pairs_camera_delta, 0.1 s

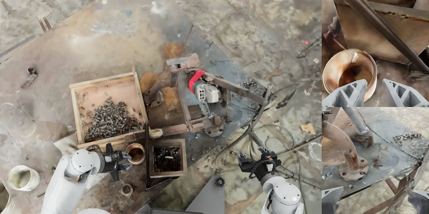R 351 175 1121, -17 -52 84, 98 -14 11, 79. L -129 222 1167, 63 11 77, 27 90 -35, 18. Camera 1267, 2 -37 -93

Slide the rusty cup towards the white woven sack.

L: position x=+5 y=+1 z=+6 rotation rx=+0.0 ry=+0.1 rz=+0.1 grip=-1
